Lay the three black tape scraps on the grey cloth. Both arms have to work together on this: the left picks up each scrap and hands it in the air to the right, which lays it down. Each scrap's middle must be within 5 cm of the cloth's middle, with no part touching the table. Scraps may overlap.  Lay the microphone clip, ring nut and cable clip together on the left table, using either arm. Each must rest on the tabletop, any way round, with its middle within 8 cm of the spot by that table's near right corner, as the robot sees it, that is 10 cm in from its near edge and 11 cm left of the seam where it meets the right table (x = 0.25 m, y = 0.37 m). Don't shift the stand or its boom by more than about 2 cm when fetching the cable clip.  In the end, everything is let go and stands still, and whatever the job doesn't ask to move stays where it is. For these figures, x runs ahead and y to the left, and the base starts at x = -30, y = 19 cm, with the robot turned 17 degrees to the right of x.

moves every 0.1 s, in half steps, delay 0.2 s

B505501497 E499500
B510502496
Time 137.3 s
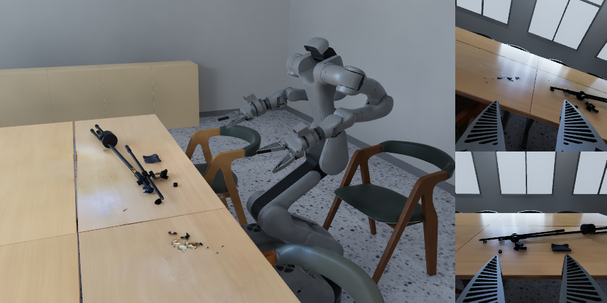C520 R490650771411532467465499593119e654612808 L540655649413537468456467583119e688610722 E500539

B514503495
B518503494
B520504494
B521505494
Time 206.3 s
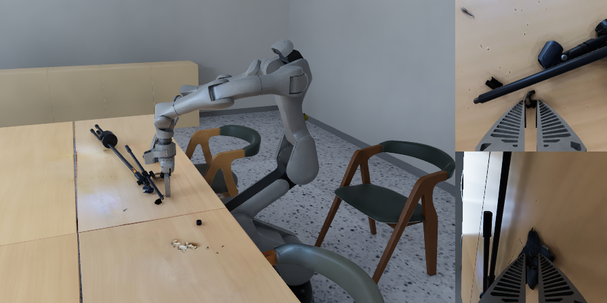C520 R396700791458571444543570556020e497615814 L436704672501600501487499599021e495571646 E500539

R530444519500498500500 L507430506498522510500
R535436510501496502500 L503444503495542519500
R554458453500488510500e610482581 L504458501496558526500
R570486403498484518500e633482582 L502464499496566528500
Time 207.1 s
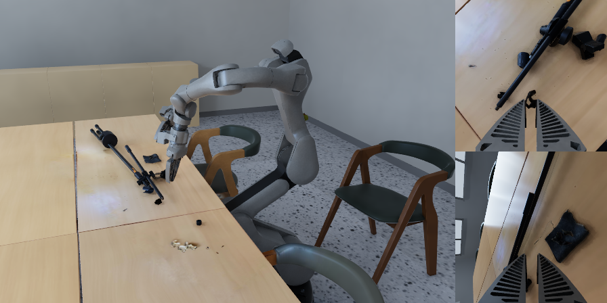C520 R407678775452560436523579557020e524612833 L438686672476597501545510589020e505553625 E500539

R586508360491478521500 L515472499494570525500
R574490359493480523500 L513474497494566525500e566504427
R540490415494488515500 L509478504500542516500e549506448
R542490415494488515500 L514482503498544516500
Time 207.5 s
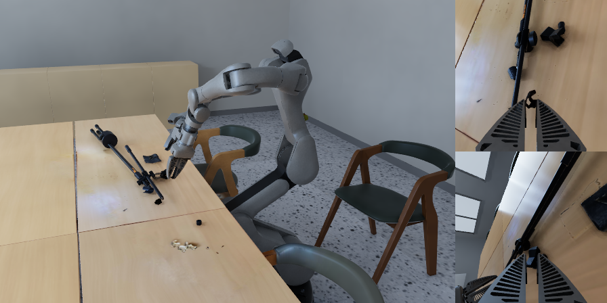C520 R422679749455551427503583556020e538619833 L439682671462592510577525559020e513551613 E500539

R553486387495484521500 L503478503497554522500
R540486415494488515500e522532478 L506476508500540516500
R539484415494488515500e519536474 L504472507500540516500
R550478384493484523500 L503472505497552522500
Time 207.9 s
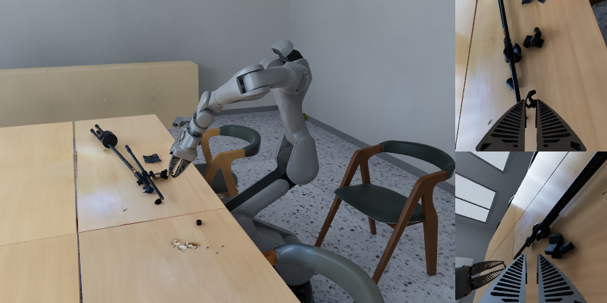C520 R432676728457543421486583553020e544625830 L440679671456587521588538527020e524551604 E500539

R560470358490480526500 L503472507497550520500e553510467
R553466362490480526500 L499472506498538516500e541514473
R534470381493484523500 L502486500500524510500
R517474399493490519500 L506494501501516504500
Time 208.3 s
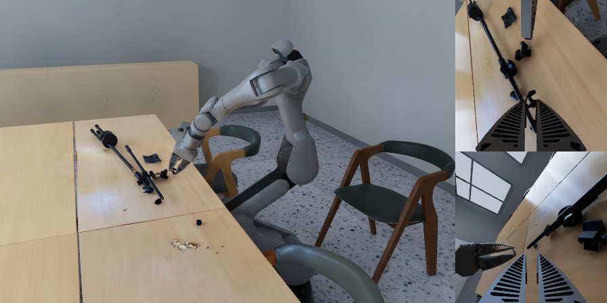C520 R445675703462533414467582546020e548633823 L441674672454582535586551494020e533551597 E500539

R495484423495496511500 L501494502501508502500
R481492440497498505500 L500494502
R476498462 L500496502
R481498475e491518469 L499496504
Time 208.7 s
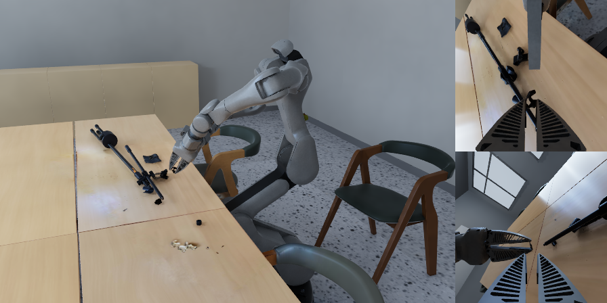C520 R450673684466527410456580541020e545640815 L441673672455580539583554486020e536553595 E500539

R490502489e498512481 L499496504
R497500497
hold
hold
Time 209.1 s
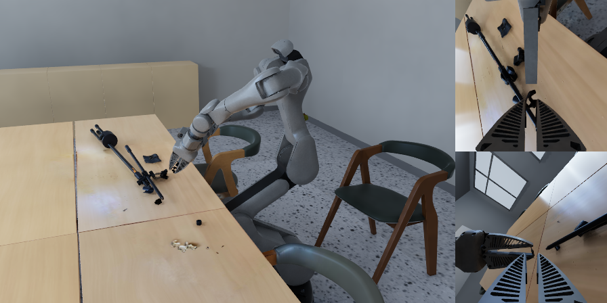C520 R447672679466526410455580540020e543643810 L441673672455580540583554485020e537553595 E500539

hold
R492504490
R486506480
R490508473
R488508471
R491508475
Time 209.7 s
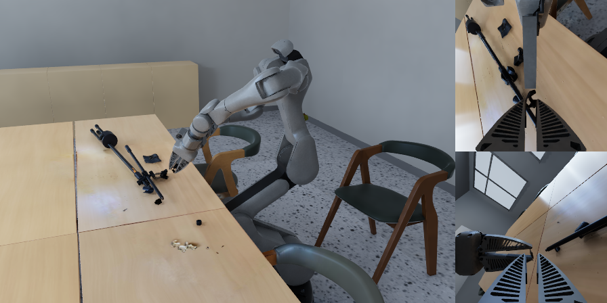C520 R445673677465526410455580540020e541644808 L441673672455580540583554485020e537553595 E500539

R494504482
R498504489
R501504494
R502504499500502500485
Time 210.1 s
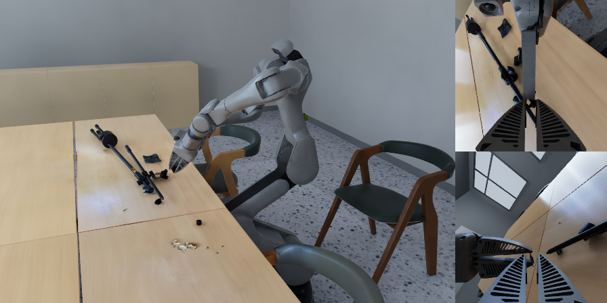C520 R443674673465526410455580540020e539646804 L441673672455580540583554485019e537553595 E500539

R502504499500502500485
R504504499500500500495
R504504499
R504502499
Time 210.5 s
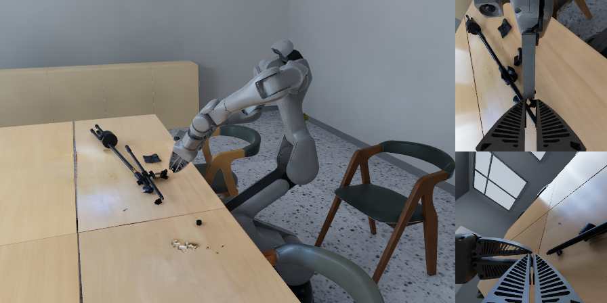C520 R443674672465526410455580541005e540646804 L441673672455580540583554485019e537553595 E500539

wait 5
R502502499500500500495 L500500500500500500518
R502502499500500500495 L500500500500500500518
R498498500 L500500500500500500511
R496496501
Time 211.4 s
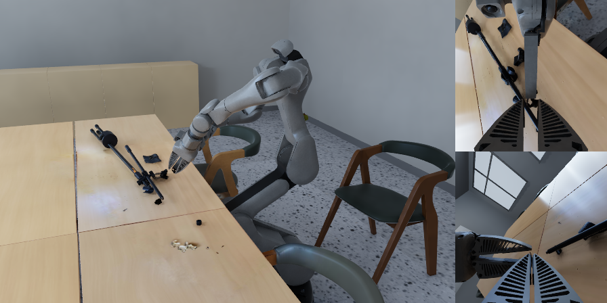C520 R444675672465526410455579541003e540646804 L441673672455580540583554486030e537553595 E500539

R496496501
R496496501
R496496501
R498498501
hold
R500494508 L502498492
R504492517 L502494484
R507494539501502496498 L501492467499498498500
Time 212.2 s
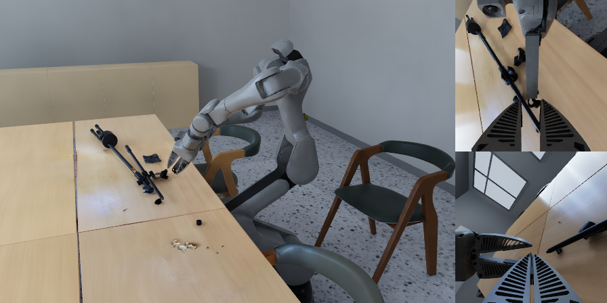C520 R444675672465526410455579541002e540646805 L441672672455580540583554486036e537553595 E500539

R507496557501504494498 L499488459499494498500
R489506590506510485498 L489498460495482486531
R471516614508518473498 L483510467491470477531
R454522633512522468498 L478524472486462470518
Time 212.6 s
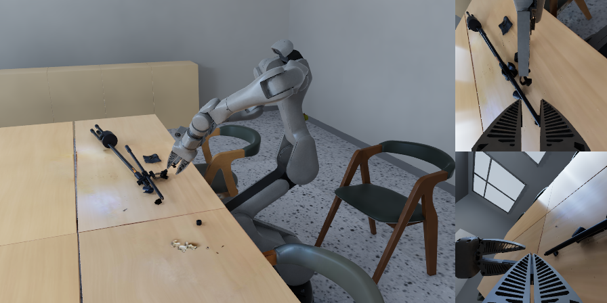C520 R442671682462526411459581542002e542643810 L441671667456581538585551489043e538552595 E500539

R451526638512522466498 L479536475486458464500
R444526641513524464498e483474527 L479540477484458461500
R442526641513524464498e474476523 L481542477484458461500
R442520641510524465498 L482542479484456461500e405522591
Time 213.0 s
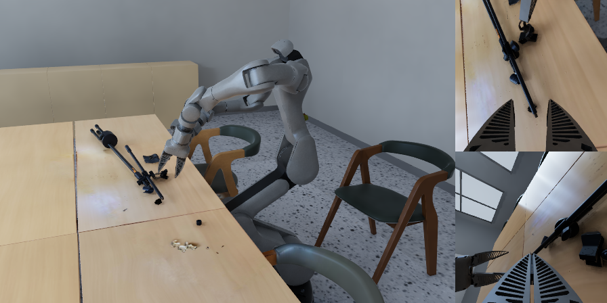C520 R430673709455540420485585551002e541636819 L436674661466592522594532511066e525547604 E500539

R434512643510524467498 L482540479484456461500e408534602
R431510644512524468498 L490546481486458462500
R429506646512526468498 L487542487487462466500
R434510634511522472498 L491546496492474480500
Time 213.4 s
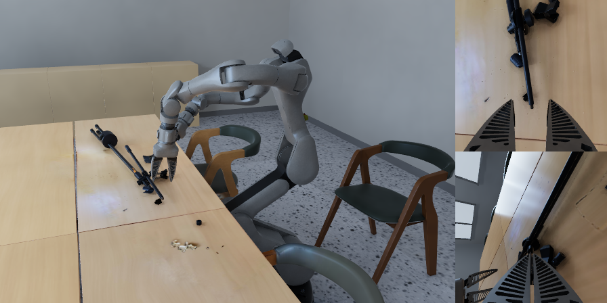C520 R419677737455557431517581556002e534630824 L431680656488599505592509539066e508550622 E500539

R442518624509518478498 L496552499494488490500
R453520606507512487498 L504544499497496493500
R462526592504506493498 L505532497
R475532570 L503518497
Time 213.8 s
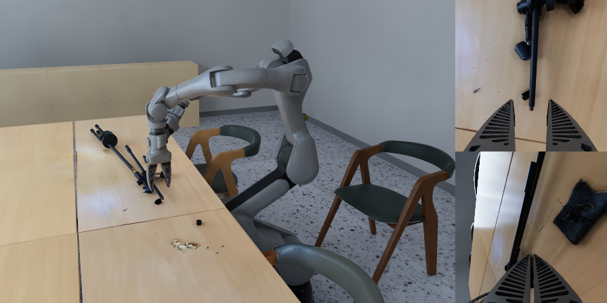C520 R407681764457569442540572556002e523622826 L429689655500600500585500553066e498557638 E500539

R478530559 L503508495
R487522536 L499504494
R493514521 L499502494
R498508508 L499502494
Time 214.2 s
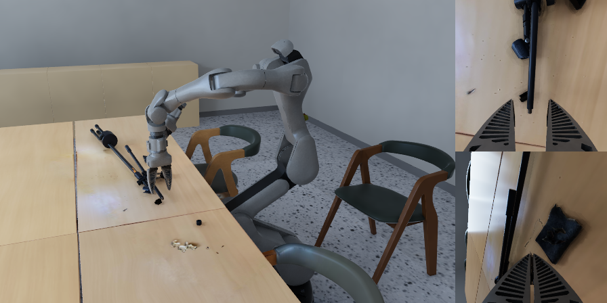C520 R403688778458571443543571556002e515621824 L430691655501600500585499553066e497560640 E500539

R502504500 L499502494
R504504499
R504504499
R504504499
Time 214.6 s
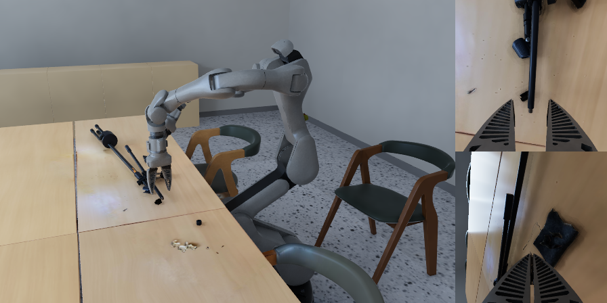C520 R402689779457570443543571556002e514621823 L430692655501600500585499553066e497560640 E500539

R504504499
R504504499
R502504500
hold
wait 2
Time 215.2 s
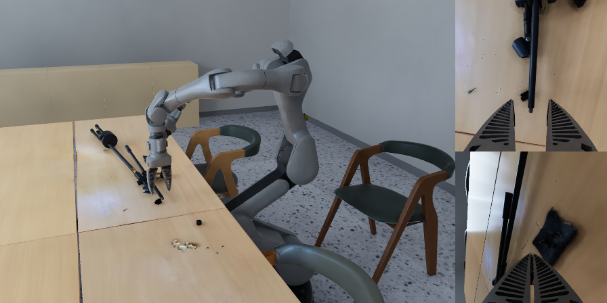C520 R402689779458571443543571556002e514621823 L430692655501600499585499552066e497560640 E500539

hold
R500506500500500500506 L502504500
R500512500 L502506499
R500524502 L500514498
R500532502 L500520500
R500534500 L500526498
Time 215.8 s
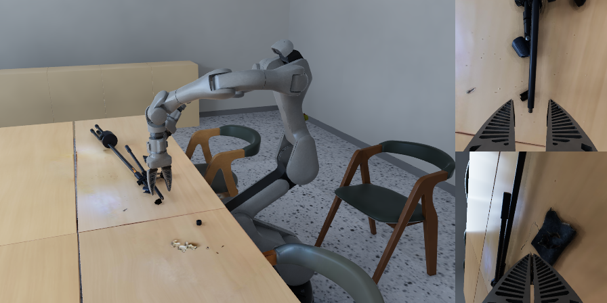C520 R402691780458571443543571557002e513621822 L430693655501600499585499552066e497560640 E500539

R500532500 L500526500
R498528500 L500526500
R499522498 L500526500
R499510498500502502520e503498503 L500526500
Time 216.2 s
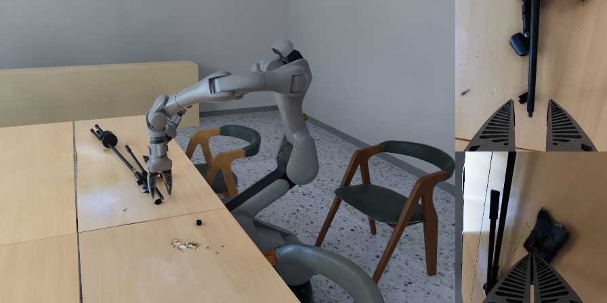C520 R402699780458571443543570557002e512623820 L430697654501600500585499552066e497563640 E500539

R500504498500502500520e506496508 L500524500
R501504504500502500513 L498520500
R499500504 L498516500
R497500503 L500512500
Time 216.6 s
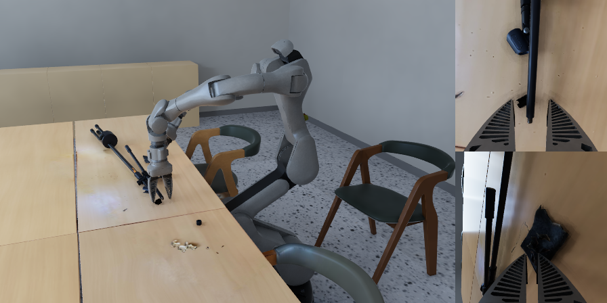C520 R402701779458571443542571557019e512624820 L430702655501600500585499552066e496567641 E500539

R499502506 L500508500
R499500504 L498504500
L498504500
L499502498500500502495
